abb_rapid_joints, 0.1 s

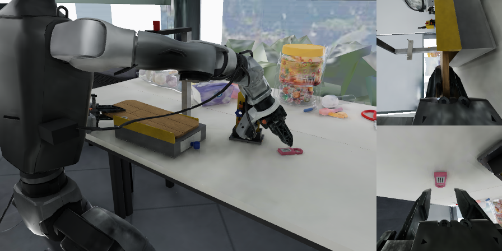R joints -78 -54 82 58 -49 -30 33, 394 -348 38, 42 -38 -83, 66 75 -1, 45. L joints -25 63 -90 -28 45 41 42, 214 60 61, 78 -63 -4, 0 6 -100, 7. Camera -289 -607 359, 71 59 -38, 64 -77 0
T_ROB_R: MoveAbsJ [-77.8,-53.9,82.3,57.9,-49.0,-29.6,33.3], vmax, fine, tool0;
T_ROB_R: g_MoveTo 44.9;
T_ROB_L: MoveAbsJ [-24.9,63.4,-90.0,-28.3,45.0,40.7,41.8], vmax, fine, tool0;
T_ROB_L: g_MoveTo 7.3;

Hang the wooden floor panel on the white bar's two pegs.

T_ROB_R: MoveAbsJ [-77.6,-53.0,82.6,59.6,-49.4,-29.8,32.5], vmax, fine, tool0;
T_ROB_R: g_MoveTo 46.2;
T_ROB_L: MoveAbsJ [-24.9,63.4,-90.1,-28.3,45.1,40.7,41.8], vmax, fine, tool0;
T_ROB_L: g_MoveTo 0.0;
